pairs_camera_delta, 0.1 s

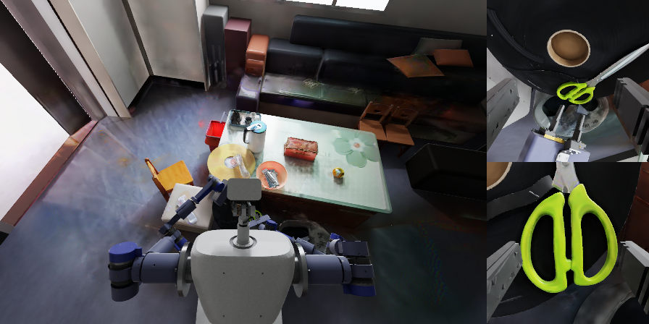R 92 395 1536, -15 -11 98, 93 -36 10, 57. L -103 252 1470, 29 54 79, 50 -79 35, 56. Camera 1504, 3 -56 -83

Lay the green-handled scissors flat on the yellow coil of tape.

R: position x=-2 y=+2 z=+5 rotation rx=+0.0 ry=-0.2 rz=-0.3 grip=-7 | L: position x=+0 y=+0 z=+0 grip=+1
